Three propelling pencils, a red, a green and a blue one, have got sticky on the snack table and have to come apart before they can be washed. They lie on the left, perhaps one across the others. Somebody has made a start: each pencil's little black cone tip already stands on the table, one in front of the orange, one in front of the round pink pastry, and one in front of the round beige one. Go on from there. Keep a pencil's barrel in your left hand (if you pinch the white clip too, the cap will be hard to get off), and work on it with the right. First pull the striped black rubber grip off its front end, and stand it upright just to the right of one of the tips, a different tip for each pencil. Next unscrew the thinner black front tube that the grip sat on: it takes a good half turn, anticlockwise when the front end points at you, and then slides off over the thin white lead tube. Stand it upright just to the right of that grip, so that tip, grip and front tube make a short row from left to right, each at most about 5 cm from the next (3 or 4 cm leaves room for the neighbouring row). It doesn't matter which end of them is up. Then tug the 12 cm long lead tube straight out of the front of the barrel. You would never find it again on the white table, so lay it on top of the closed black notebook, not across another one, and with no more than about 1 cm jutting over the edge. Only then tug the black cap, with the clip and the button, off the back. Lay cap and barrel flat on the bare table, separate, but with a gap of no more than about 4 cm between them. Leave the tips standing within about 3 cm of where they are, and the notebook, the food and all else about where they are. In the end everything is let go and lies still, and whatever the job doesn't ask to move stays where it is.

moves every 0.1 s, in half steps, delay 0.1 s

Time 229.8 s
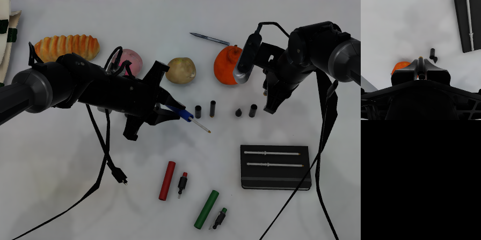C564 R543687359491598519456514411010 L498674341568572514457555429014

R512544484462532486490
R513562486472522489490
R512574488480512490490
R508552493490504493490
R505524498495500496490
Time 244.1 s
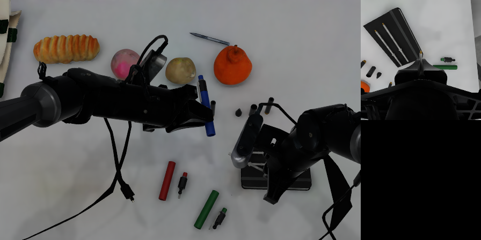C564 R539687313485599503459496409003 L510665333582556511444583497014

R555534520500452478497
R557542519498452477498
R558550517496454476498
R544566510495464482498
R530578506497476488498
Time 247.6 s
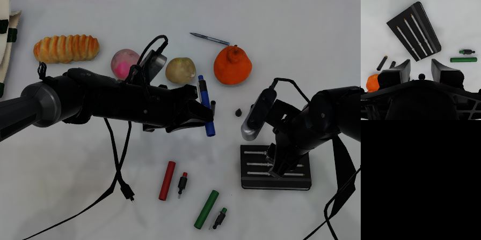C564 R541683325482597513446501416038 L510665333582556511444583497014

R461442530509546531500
R464442529508544530500
R464440529507544532500
R466440528507544532500
R466436528506544534500
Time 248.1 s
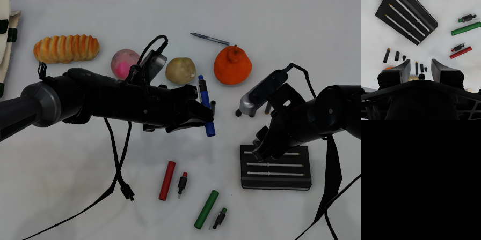C564 R536675328471593522424492435038 L510665333582556511444583497014

R466436528504542533500
R470436525503542535500 L504504497513510502490
R470434525503542535500 L504506495523520502490
R472432526503540535500 L507508495532528502490
R473432524502540537500 L509506495537532502490
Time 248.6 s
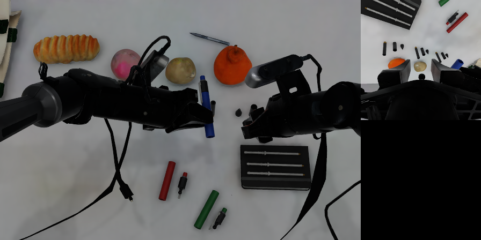C564 R531666332461586532412476458038 L511666332582557509443582506014

R474430525501540538500 L509506495537532502490
R474430525501540538500 L508506497538532500490
R474434525500536536500 L506506496537530502490
R477440524500532533500 L506504496533528500490
R481446522501526530500 L505502498527522500490
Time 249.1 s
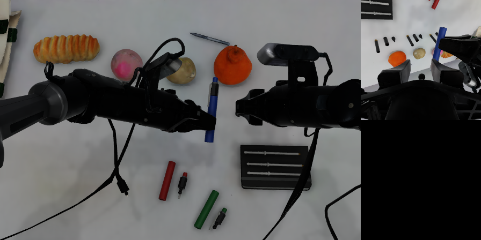C564 R527657335453578541412457482038 L512668331583556505446576537014

R481462520503518521500 L505502498522518500490
R481474520504512515500 L504502497518514500490
R483482521504510511500 L503500499515512501490
R483488521503508508500 L504500500513512500490
R483492521503506508500 L504500500513512500490
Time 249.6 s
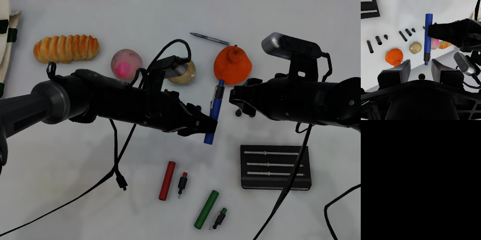C564 R524654337450574545415449490038 L512668331583556503451570552014

R483492521503506508500 L505500498513512500490
R488490516504504506500 L503500499509508500490
R491486514505504504500 L503498499505504498490
R494484513505502504500
R495484511
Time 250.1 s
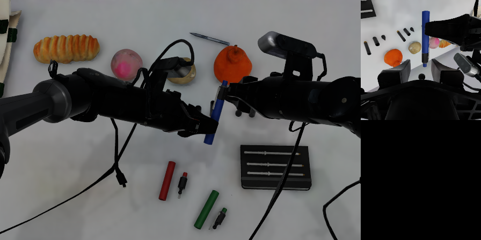C564 R523655339450573546416447492038 L513669331583556502454566559014

R493486510
R494486508
R496488509
R497492505
R499496502
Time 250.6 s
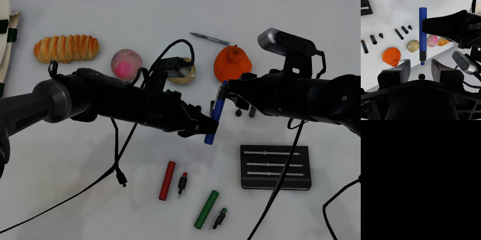C564 R522654340449572547416446492038 L513669331583556502454566560014

hold
hold
hold
R488510510
R477522520501498498500
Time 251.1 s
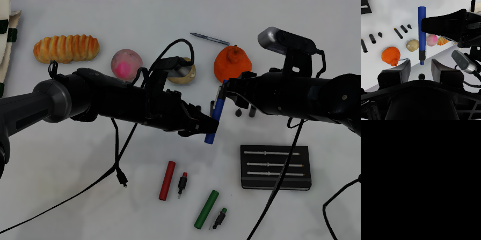C564 R522654340449571548417445492038 L513668331583555502454566559014

R472532526
R473534524
R481524517
R488516512
R491510509
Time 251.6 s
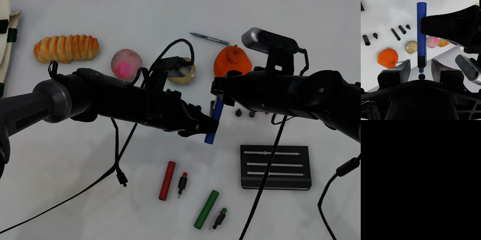C564 R517659345449572548416446491038 L513668331583555502454566559014

R493506505
R496504503
hold
hold
R500500500500500500461
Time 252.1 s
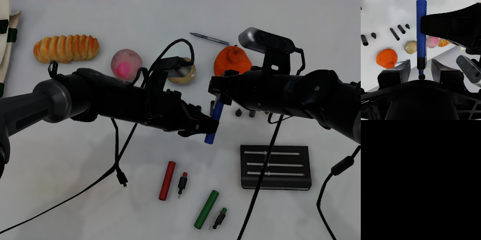C564 R517660346449571548416446491038 L513668331583555502454566559014

R500500500500500500461
R500500500500500500476
R500500500500500500484
R500502500500500500484
R500500500500500500484
R502492510503502499490
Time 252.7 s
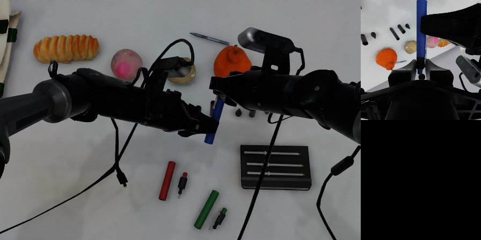C564 R516660346449571548416446490016 L513668331583555502454566559014

R505486518504502500490
R505478527507504499490
R507472532512504499490
R507474528511504501490 L502502496
R507476526509504500490 L501502494
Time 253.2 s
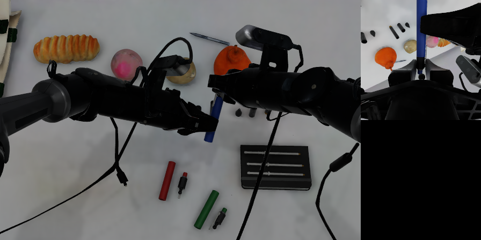C564 R516660347449572548416448489016 L513668331584555503454567558014

R508476524508504502490 L501502494
R507478521508506502490 L501502494
R506482516506504501490 L501502494
R503488508
R501492503 L498500504
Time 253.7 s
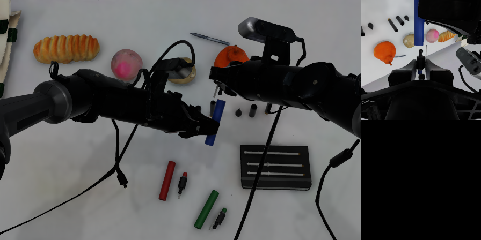C564 R517657350450570552416447489016 L513669330583555501455567559014

R502496501 L497498507
R503496499 L497500507
L497500507
L497500507
L497498505
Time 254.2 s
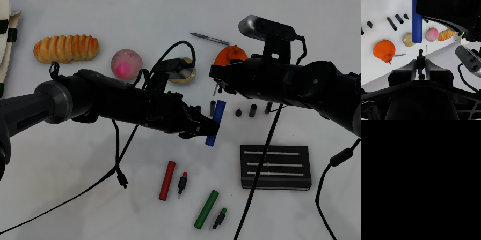C564 R517657350450569552416448489016 L513669330583555501455567560014

L498498504
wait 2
R494494513495500502490 L479508512497494505490
R490486526491498505490 L457518519493490510490
R466502510481498506490 L432526525489484514490
R448528484473496505490 L419532525485480517490
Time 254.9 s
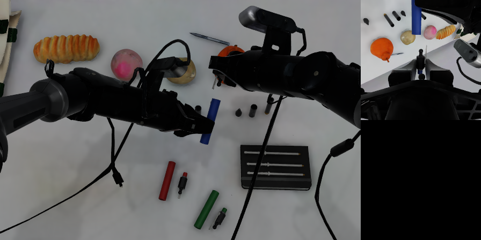C564 R516654353449569551417446490016 L510670332582557502452567557014

R432546462467494504490 L415532523484478519490
R444540464474494503490 L441520516491484514490
R445538462475494501490 L442516514491484514490
R442540459473496500490 L433518514491482514490
R434544452469498500490 L420522514488480516490
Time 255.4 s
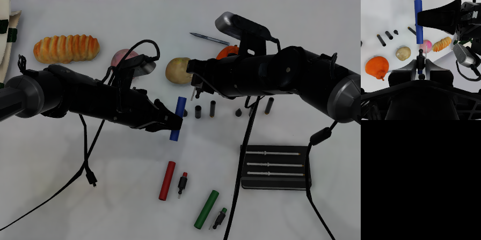C564 R506659348446575538418442498016 L495676335575565506439566544014

R450538460476498499490 L436518513491484514490
R453540455475498497490 L435518511491482514490
R450542451473500496490 L429518510490480515490
R443548443470500494490 L417522506488478516490
R457540455476500495490 L437516507492482512490
